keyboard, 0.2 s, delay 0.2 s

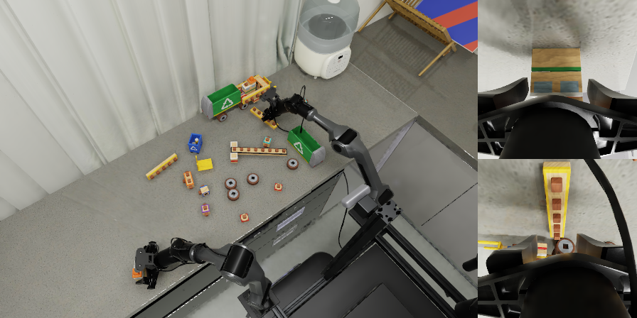R 142 1219 1010, -44 79 42, -70 0 -72, 51. L -356 1249 297, -79 61 -8, 9 -1 -100, 83. Camera 1302, 0 85 52, 100 0 0

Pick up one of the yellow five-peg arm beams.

R> a3 f11 w3
